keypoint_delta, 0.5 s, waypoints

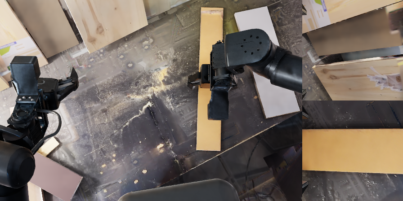R 172 1084 289, 0 100 0, -100 0 5, 96. L -240 874 281, 2 58 82, 100 1 -3, 107. Camera 1093, 0 98 22, 100 0 0

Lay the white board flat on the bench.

R559480528511499512489499489
